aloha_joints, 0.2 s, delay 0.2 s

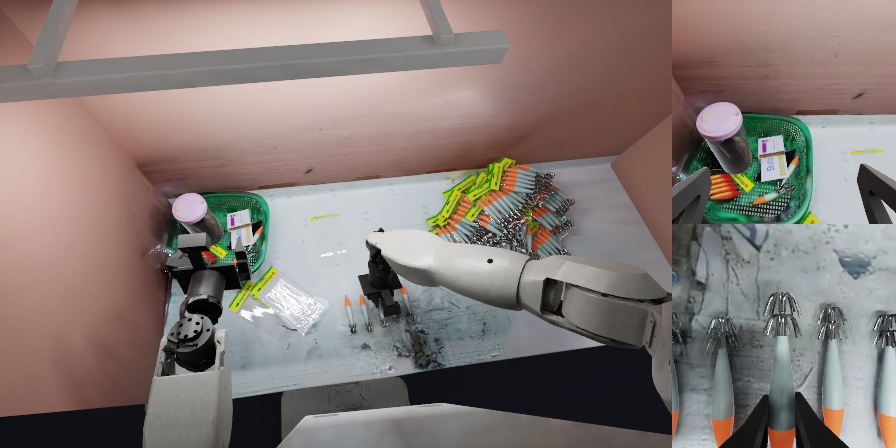R joints -38 -27 88 68 43 50 63, 368 -98 50, -42 -5 -91, -12 99 1, 15. L joints -32 3 4 -126 3 27 -1, 436 258 370, 92 4 -39, 4 -100 -2, 89. Torso joints -49. Base. Head -6 66. Camera 167 52 977, 44 -5 -90, -8 -100 1
[-0.560, 0.050, 0.061, -2.198, 0.056, 0.468, -0.015, 0.99, -0.659, -0.476, 1.529, 1.181, 0.742, 0.865, 1.103, 0.17, -0.049, 0.000, 0.000, 0.000, -0.096, 1.153]

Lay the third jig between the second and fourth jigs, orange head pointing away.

[-0.560, 0.050, 0.061, -2.198, 0.056, 0.468, -0.015, 0.99, -0.693, -0.448, 1.614, 1.124, 0.754, 0.864, 1.027, 0.01, -0.049, 0.000, 0.000, 0.000, -0.096, 1.153]
